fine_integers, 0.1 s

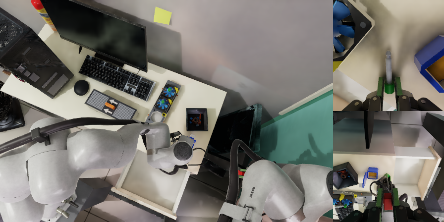R 433 -376 326, -4 25 -97, -98 -17 0, 12. L 399 -138 17, 0 0 -100, 76 -65 0, 14. Camera 294 -122 1147, 26 13 -96, 47 -88 1
43288,-37558,32563,-22674,18990,2921,1227,39900,-13844,1655,-28516,-13105,-11,1450

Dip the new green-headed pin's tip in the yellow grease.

43302,-37562,32556,-22674,18996,2923,0,39758,-13703,1855,-28513,-13102,-21,3373
